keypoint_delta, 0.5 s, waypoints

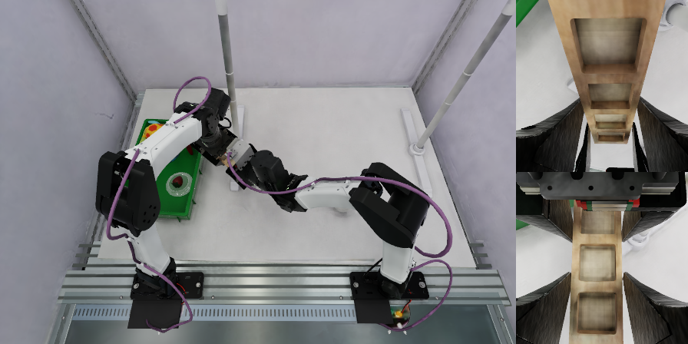R -84 739 451, -66 33 67, 64 -22 74, 54. L -128 737 489, -2 95 32, 64 -23 73, 54. Camera 847, -3 87 50, 100 4 0

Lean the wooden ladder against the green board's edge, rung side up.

R500500500492503491508497510 L500500500474509470526491530
